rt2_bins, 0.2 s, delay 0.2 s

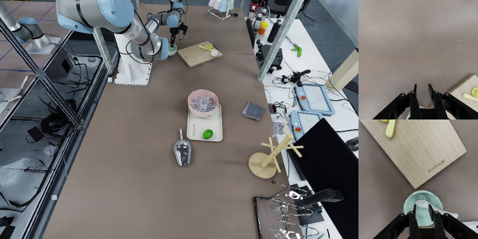R 278 276 90, -15 2 -99, -9 -100 -1, 39. L 285 507 163, 1 0 -100, 99 -10 1, 36. Camera 425 -1130 1004, -4 57 -82, 100 7 0

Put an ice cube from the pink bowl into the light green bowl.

0 128 128 137 128 128 128 52 128 128 128 128 128 128 150
